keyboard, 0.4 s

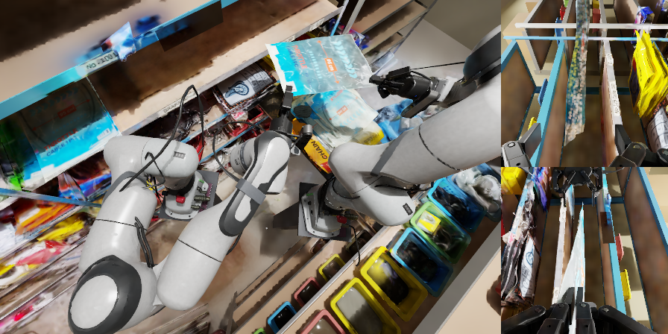R 456 531 517, -97 -1 24, 2 -100 2, 6. L 136 535 445, 22 -1 98, 0 100 1, 83. Camera 1167, 1 95 32, 100 -2 0

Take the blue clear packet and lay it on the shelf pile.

R> x6 L> x53
